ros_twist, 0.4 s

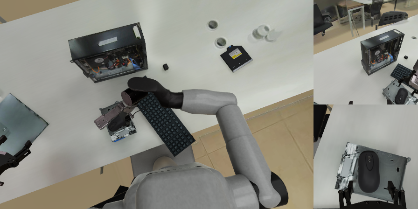R 326 163 126, -14 41 -90, 90 44 6, 71. L 260 430 441, 76 -30 -57, -39 -92 -3, 71. Camera 174 19 1006, 20 -4 -98, -20 -98 0

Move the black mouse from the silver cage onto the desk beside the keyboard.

right_twist: {linear: {x: -0.017, y: 0.038, z: -0.055}, angular: {x: 0.00, y: 0.01, z: 0.00}}
right_gripper: {position: 0.070}
left_twist: {linear: {x: 0.000, y: 0.000, z: 0.000}, angular: {x: 0.00, y: 0.00, z: 0.00}}
left_gripper: {position: 0.071}
